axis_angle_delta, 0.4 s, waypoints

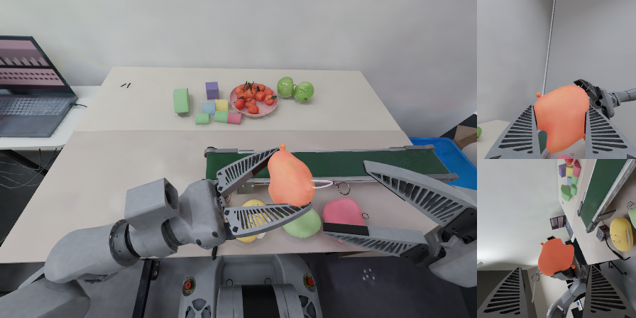R 390 -85 252, 38 92 -7, -31 6 -95, 118. L 434 -8 244, 28 -93 25, -96 -26 10, 91. Camera 309 76 488, 55 -4 -84, -2 -100 3

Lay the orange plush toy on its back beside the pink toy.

right position: 3.9 7.6 -0.8; rotation: -0.62 0.46 -0.64 1.8; gripper: 12.0
left position: -0.1 -0.1 0.0; rotation: -0.59 -0.48 -0.65 0.2; gripper: 5.2
